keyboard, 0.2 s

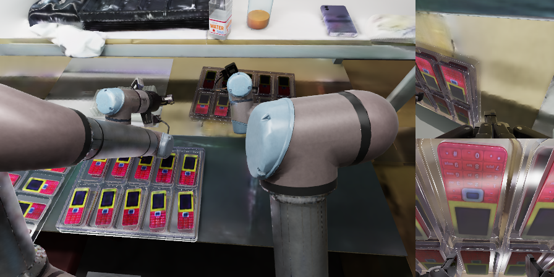R 113 692 724, 11 72 68, -99 0 17, 88. L -177 652 632, 41 66 63, -90 41 15, 0. Camera 754, -3 83 56, 100 4 0

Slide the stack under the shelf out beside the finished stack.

R> d16 f1 w54 L> d15 f10 w36
